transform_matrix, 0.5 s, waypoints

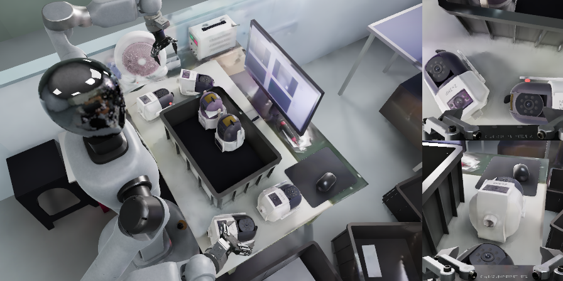R 297 -331 183, 78 23 -58, 26 -96 -2, 102. L 390 515 314, 12 -15 -98, -96 -26 -7, 102. Camera 32 -534 1346, 26 45 -85, 87 -49 0
right matrix: 0.563 0.263 0.783 0.297 0.136 -0.965 0.226 -0.331 0.815 -0.021 -0.579 0.183; gripper: 0.102
left matrix: 0.244 -0.963 0.117 0.390 -0.953 -0.260 -0.154 0.515 0.179 -0.074 -0.981 0.314; gripper: 0.102

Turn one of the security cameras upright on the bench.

left matrix: 0.271 -0.960 -0.067 0.258 -0.935 -0.246 -0.254 0.546 0.228 0.131 -0.965 0.214
